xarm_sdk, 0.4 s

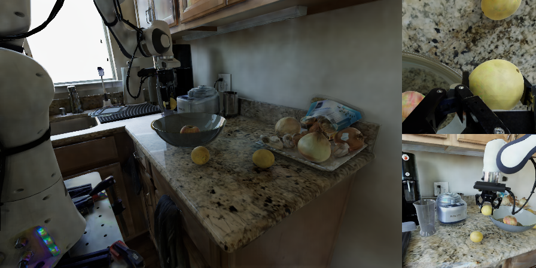R 489 360 133, 3 -1 -100, 67 74 1, 57. Camera 105 -472 333, 51 78 -36, 82 -57 -5
arm.set_servo_cartesian([488.9, 359.6, 132.8, 179.2, 1.3, 137.8])
arm.set_gripper_position(550)

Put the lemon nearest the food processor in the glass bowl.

arm.set_servo_cartesian([472.0, 347.8, 146.9, 179.7, 0.1, 139.4])
arm.set_gripper_position(163)
